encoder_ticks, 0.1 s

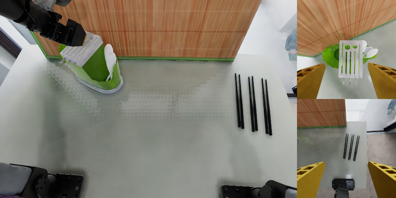R joints -13 78 97 -83 -7 -11, 277 -351 312, 45 2 -89, 0 -100 -3, 93. L joints -3 96 95 -60 9 17, 407 262 241, 47 -18 -87, -38 -92 -2, 93. Camera 61 -4 543, 43 5 -90, 6 -100 -3
1902,2931,3150,1100,1970,1928,93,2013,3142,3130,1366,2148,2244,93

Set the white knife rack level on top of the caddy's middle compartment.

1902,2931,3150,1100,1970,1928,93,2038,3047,3080,1341,2188,2271,93
